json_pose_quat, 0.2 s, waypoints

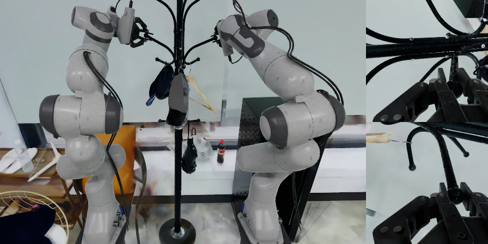R 441 -170 1527, 81 50 -31, 17 30 94, 23. L 423 140 1542, 58 -75 -31, -19 25 -95, 23. Camera -749 -8 1703, 88 0 -47, -1 -100 -1
{"right": {"position": [0.441, -0.170, 1.527], "rotation": [0.330, 0.336, 0.735, 0.488], "gripper": 0.023}, "left": {"position": [0.423, 0.140, 1.542], "rotation": [0.192, -0.261, 0.767, -0.554], "gripper": 0.023}}

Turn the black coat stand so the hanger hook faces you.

{"right": {"position": [0.442, -0.177, 1.526], "rotation": [0.330, 0.333, 0.735, 0.489], "gripper": 0.000}, "left": {"position": [0.415, 0.133, 1.542], "rotation": [0.187, -0.265, 0.768, -0.553], "gripper": 0.000}}
